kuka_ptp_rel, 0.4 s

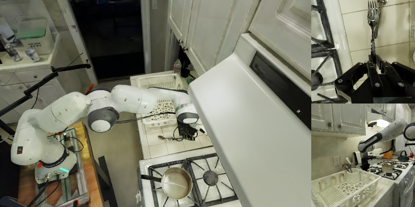R joints -9 59 -11 -58 10 110 4, 720 -189 51, -13 5 -99, 39 92 0, 13. Camera 328 -537 966, 28 57 -77, 90 -44 0

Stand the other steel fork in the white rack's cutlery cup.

PTP_REL {A1 0.21, A2 -0.01, A3 -0.39, A4 0.02, A5 0.34, A6 -0.06, A7 -0.15}
GRIP(0.1)
